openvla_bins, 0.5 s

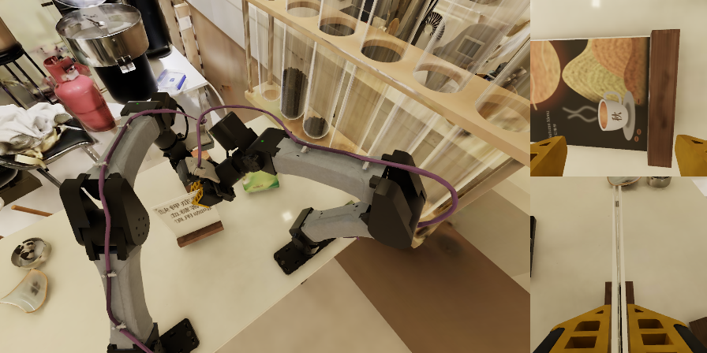R -164 54 580, -78 59 23, -41 -75 52, 6. L -223 -38 753, 22 41 89, 52 72 -46, 65. Camera 705, 0 -56 -83

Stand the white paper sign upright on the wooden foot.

128 128 128 128 128 128 0 129 129 128 127 128 128 180
